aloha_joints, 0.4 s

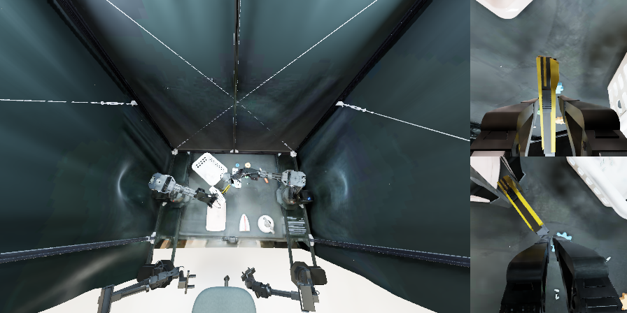R joints -15 12 4 13 51 -29, 79 17 162, -7 43 -90, 99 16 0, 2. L joints -13 2 33 43 44 92, 18 73 107, 41 -40 -82, 70 71 0, 20. Camera -241 1 1259, 45 -1 -89, 1 -100 2
[-0.219, 0.028, 0.583, 0.747, 0.762, 1.609, 0.32, -0.259, 0.202, 0.061, 0.222, 0.892, -0.502, 0.03]

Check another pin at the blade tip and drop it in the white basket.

[-0.219, 0.028, 0.583, 0.747, 0.762, 1.609, 0.00, -0.242, 0.228, 0.025, 0.211, 0.896, -0.482, 0.00]
